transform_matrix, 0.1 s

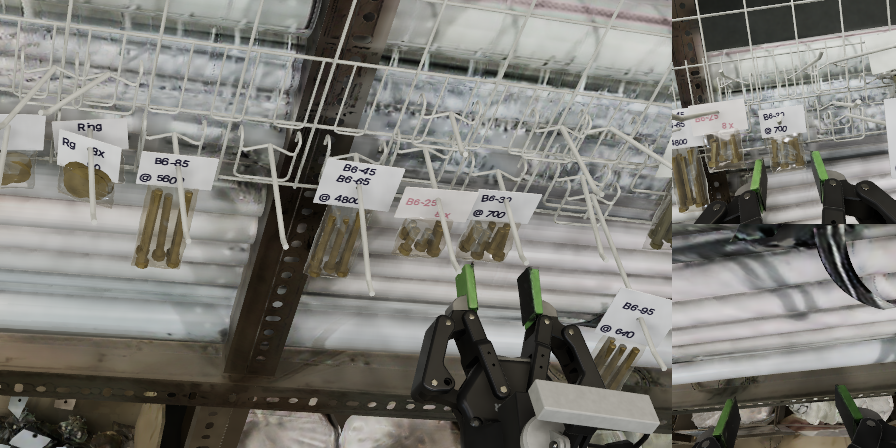R 352 -542 679, 82 2 -57, 1 -100 -2, 88. L 293 -171 829, 97 -1 26, -1 -100 0, 45. Camera -273 186 1454, 68 -26 -69, -12 -96 25
right matrix: 0.571 0.014 0.821 0.352 -0.007 -1.000 0.021 -0.542 0.821 -0.018 -0.571 0.679; gripper: 0.088
left matrix: -0.259 -0.012 0.966 0.293 0.005 -1.000 -0.011 -0.171 0.966 0.002 0.259 0.829; gripper: 0.045

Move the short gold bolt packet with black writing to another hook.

left matrix: -0.259 -0.005 0.966 0.302 0.002 -1.000 -0.005 -0.171 0.966 0.000 0.259 0.828; gripper: 0.046
